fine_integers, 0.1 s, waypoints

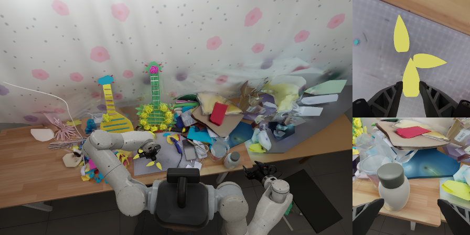R 253 -410 155, 75 31 -58, 38 -93 0, 82. L 344 206 42, 0 0 -100, -50 87 0, 24. Camera -153 11 1331, 53 2 -85, 3 -100 -1
25349,-40970,15469,-25971,-5040,-13353,8240,34368,20632,4219,8093,-30343,-12,2362

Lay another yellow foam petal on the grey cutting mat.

25348,-40971,15469,-25971,-5040,-13353,8240,34945,17646,4219,18216,-25631,20,1300
